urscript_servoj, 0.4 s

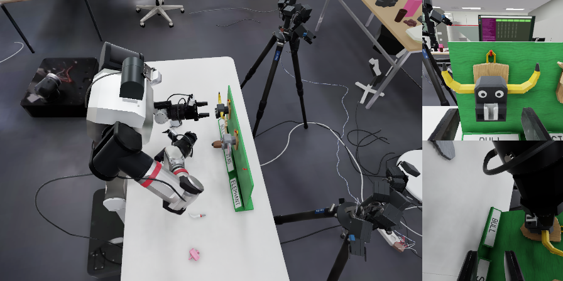R joints -61 -36 100 -110 38 43 -70, 234 101 173, 42 78 -47, 49 24 84, 28. L joints 13 18 -16 -101 40 -33 118, 325 245 221, 100 -1 3, -1 -100 1, 69. Camera 231 -695 1285, 7 57 -82, 99 -13 0
servoj([-1.0650, -0.6294, 1.7513, -1.9131, 0.6690, 0.7544, -1.2278]) # right
rq_move(172) # right
servoj([0.2287, 0.3193, -0.2851, -1.7647, 0.6908, -0.5680, 2.0572]) # left
rq_move(54) # left

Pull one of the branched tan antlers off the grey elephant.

servoj([-0.9074, -0.6241, 1.6769, -1.9557, 0.8046, 1.0482, -0.8825]) # right
rq_move(170) # right
rq_move(52) # left
